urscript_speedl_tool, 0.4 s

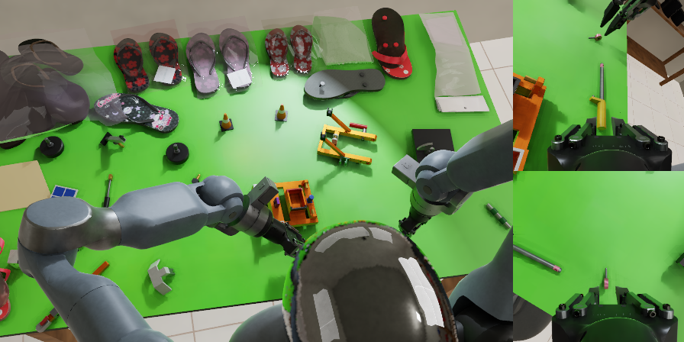R 359 1166 407, 3 100 -5, 76 1 66, 23. L 145 1175 353, 75 61 -25, 21 -57 -79, 22. Camera 1206, 0 90 44, 100 0 0

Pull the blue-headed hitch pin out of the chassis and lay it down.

speedl(in_tool([0.029, -0.008, -0.011, 0.08, 0.12, -0.32]), a=5) # right
rq_move(185) # right
speedl(in_tool([0.034, 0.015, -0.114, 0.18, 0.11, 0.07]), a=5) # left
rq_move(69) # left
